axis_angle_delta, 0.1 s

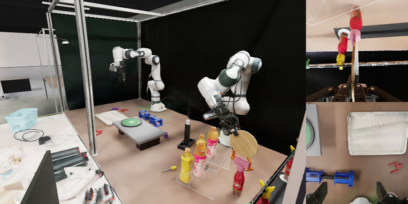R 502 -445 448, -15 -4 -99, 4 -100 3, 87. L 459 810 347, 2 73 -69, -100 1 -1, 6. Camera 1284 1222 755, -56 -78 -28, -82 58 0

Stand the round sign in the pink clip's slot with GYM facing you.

right gripper: 8.7
left position: 0.6 1.0 0.2; rotation: 0.94 -0.18 0.29 2.3; gripper: 0.0
